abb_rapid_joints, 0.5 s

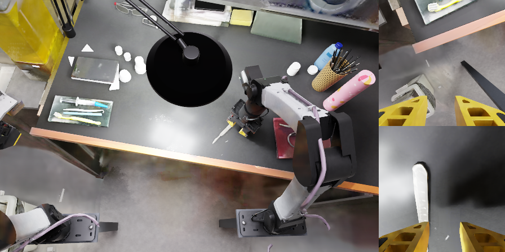R joints 11 108 68 -53 -7 54, 303 -230 32, -8 12 -99, -69 -73 -3, 26. L joints 32 81 70 -72 14 62, 240 415 169, 22 -14 -97, -50 -86 1, 23. Camera 1 -1 873, 34 -7 -94, -3 -100 7
T_ROB_R: MoveAbsJ [10.6,107.9,67.5,-53.2,-7.3,53.7], vmax, fine, tool0;
T_ROB_R: g_MoveTo 26.3;
T_ROB_L: MoveAbsJ [31.7,81.2,69.7,-72.2,13.8,61.6], vmax, fine, tool0;
T_ROB_L: g_MoveTo 23.3;

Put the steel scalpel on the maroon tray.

T_ROB_R: MoveAbsJ [10.0,112.0,75.3,-55.5,-8.3,55.8], vmax, fine, tool0;
T_ROB_L: g_MoveTo 22.9;
